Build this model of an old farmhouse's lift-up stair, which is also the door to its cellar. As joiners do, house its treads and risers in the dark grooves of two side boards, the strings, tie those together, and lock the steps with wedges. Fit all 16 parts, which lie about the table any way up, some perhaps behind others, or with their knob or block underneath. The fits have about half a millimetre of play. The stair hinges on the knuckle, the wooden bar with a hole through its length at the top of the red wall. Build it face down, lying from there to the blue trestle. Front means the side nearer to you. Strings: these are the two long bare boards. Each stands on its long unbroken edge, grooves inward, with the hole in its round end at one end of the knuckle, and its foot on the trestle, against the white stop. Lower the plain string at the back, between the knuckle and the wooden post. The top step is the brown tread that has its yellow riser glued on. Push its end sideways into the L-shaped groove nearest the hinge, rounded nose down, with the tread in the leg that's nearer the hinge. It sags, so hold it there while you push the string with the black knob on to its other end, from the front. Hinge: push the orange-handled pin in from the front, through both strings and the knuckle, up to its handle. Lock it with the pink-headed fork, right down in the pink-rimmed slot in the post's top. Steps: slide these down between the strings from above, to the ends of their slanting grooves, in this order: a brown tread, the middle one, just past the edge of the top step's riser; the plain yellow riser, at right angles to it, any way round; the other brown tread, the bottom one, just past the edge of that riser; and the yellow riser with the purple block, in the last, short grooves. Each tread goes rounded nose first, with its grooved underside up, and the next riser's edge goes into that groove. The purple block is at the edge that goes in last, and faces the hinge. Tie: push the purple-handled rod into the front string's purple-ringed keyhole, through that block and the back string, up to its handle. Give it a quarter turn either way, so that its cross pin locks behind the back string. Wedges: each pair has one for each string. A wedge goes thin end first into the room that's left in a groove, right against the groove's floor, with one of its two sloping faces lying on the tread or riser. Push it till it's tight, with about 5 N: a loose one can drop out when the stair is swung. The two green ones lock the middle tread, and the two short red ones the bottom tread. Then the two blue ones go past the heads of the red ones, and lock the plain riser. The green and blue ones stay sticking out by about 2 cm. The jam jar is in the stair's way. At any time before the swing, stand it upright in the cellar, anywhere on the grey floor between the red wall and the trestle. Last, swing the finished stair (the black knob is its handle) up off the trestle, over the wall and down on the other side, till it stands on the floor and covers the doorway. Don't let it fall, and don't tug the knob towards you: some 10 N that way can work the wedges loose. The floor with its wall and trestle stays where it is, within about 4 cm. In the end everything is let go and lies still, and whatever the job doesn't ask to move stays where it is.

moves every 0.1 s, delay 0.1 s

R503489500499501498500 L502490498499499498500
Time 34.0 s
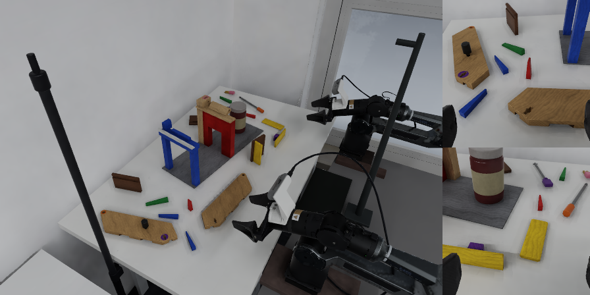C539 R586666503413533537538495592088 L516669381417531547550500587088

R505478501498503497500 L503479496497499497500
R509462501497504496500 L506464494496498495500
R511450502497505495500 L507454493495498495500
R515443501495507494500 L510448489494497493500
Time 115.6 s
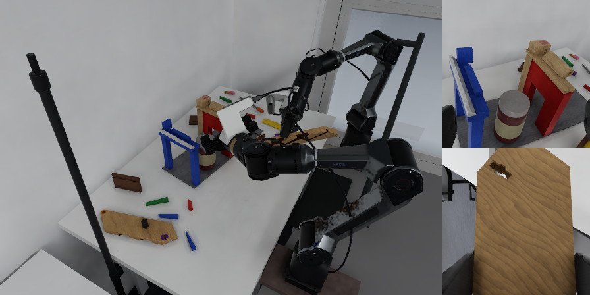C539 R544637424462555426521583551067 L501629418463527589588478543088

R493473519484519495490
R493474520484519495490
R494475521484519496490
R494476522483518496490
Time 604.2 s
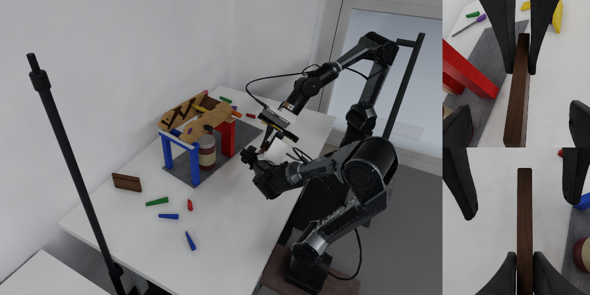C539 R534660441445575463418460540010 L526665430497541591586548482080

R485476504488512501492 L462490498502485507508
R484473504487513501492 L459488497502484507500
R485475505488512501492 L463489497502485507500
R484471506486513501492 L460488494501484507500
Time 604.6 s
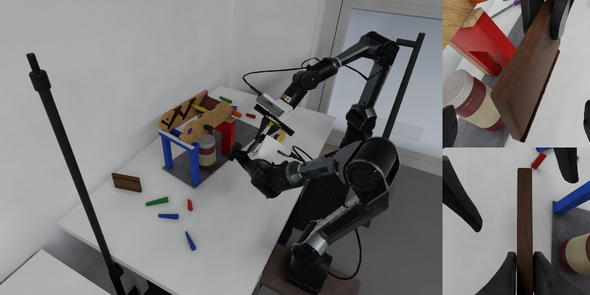C539 R529652441440570462424465555010 L515662429480538590585553497088

R484469507485513501492 L458487490501482507500
R486472506487511501492 L464489491500485506500
R486469507485512502492 L463488488500484505500
R485465507484513502492 L460488485500483505500
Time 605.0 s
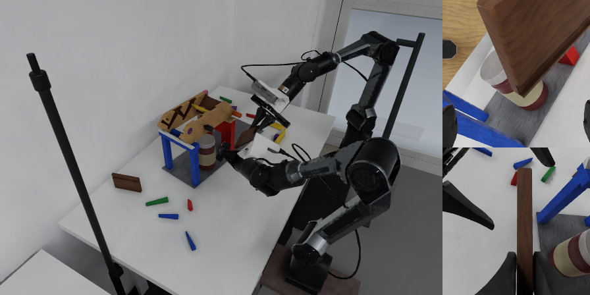C539 R526645442436565460430471566010 L506660426465536587582556509088

R487470507486511502492 L466489487500485505500
R486467508485512502492 L466489483499484505500
R486465509484512502492 L464489479499482504500
R488470508486511502492 L471490483499486503500
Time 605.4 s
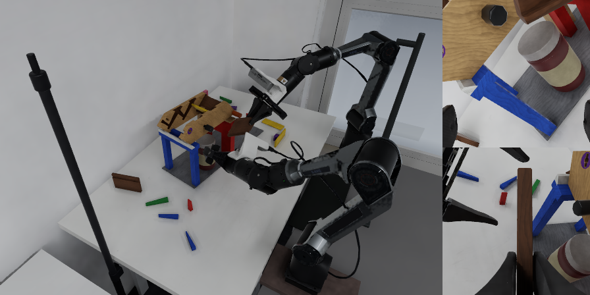C539 R522636443431559459438480576010 L496657421449535579577559524088

R488468510484512501492 L470491480498485502500
R487466512482512501492 L469491476498483502500
R489471511485510501492 L475491480498487502500
R488471512484511501492 L476493476498485500500
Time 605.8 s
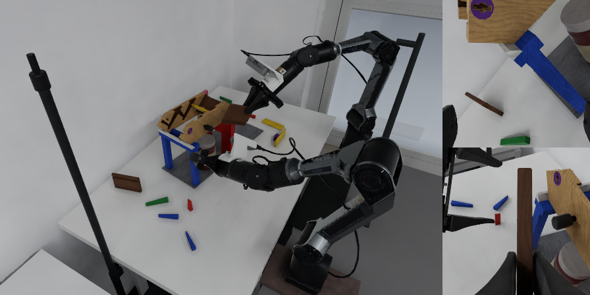C539 R518627445426553459449495586010 L486656412434536565571559539088

R488471513483513500492 L475493473498483499500
R486471516480515499492 L475496467497481496500
R485473519479516497492 L477498464497481494500
R484480521480515496492 L484501466498482491500
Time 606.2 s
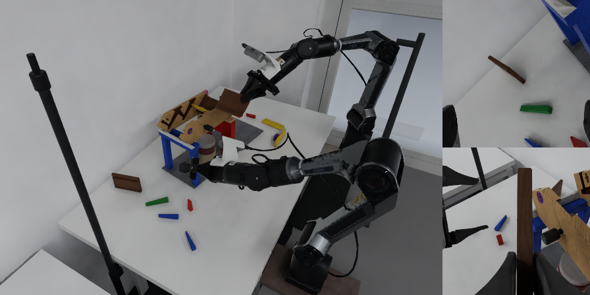C539 R515619448422547460461513591010 L479657402424543549565555553088

R484486522481515495492 L489503469499484490500
R483494523482516493492 L496505474500486487500
R482499523482516492492 L500506478501488486500
R482502524482516492492 L506505486504492483500
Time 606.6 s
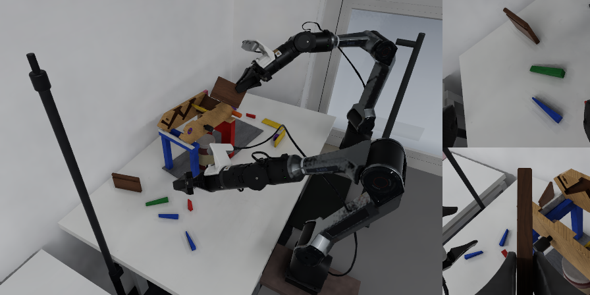C539 R511616453420547463478534591010 L479660392424555534561544566088

R482504525483516492492 L511504493506496483500
R483505526483516492492 L516499505510501483500
R484505527484516492492 L520496514513504483500
R485505527485516493492 L519490520513507487500
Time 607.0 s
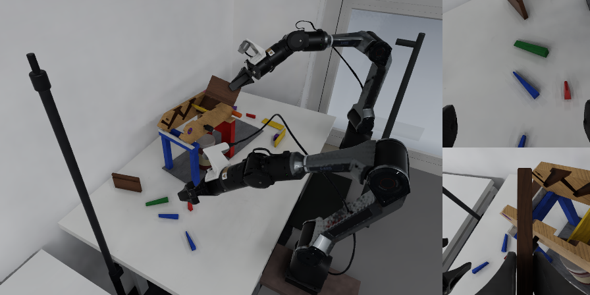C539 R508618459420550467496550587010 L484662391433565536564525573088

R486504524486515494492 L518488522512508490500
R488503521489512496492 L515488520510508493500
R490501518492510498492 L512488517508508495500
R491500516494508499492 L510489514506507497500
